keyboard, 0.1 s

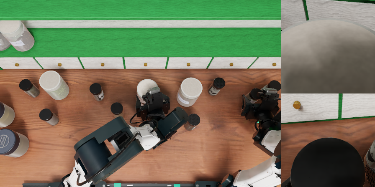R 433 856 311, -2 45 89, 100 0 2, 71. L 25 840 316, -27 32 91, 96 2 28, 80. Camera 906, 0 93 36, 100 0 0

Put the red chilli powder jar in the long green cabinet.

L> a1 r11 w1 x13
